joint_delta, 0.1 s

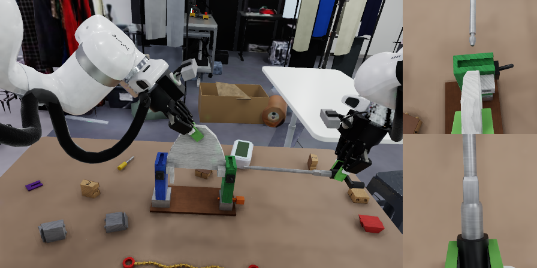R joints 17 -9 -21 -130 14 121 -93, 495 -382 152, 0 25 -97, 100 -8 -2, 25. L joints -36 3 10 -113 -52 125 93, 514 2 239, -2 -70 -71, -100 1 2, 15. Camera -115 16 593, 87 -3 -49, -1 -100 6

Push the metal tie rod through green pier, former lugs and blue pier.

R508500500494507510480475 L500500500500500500500485
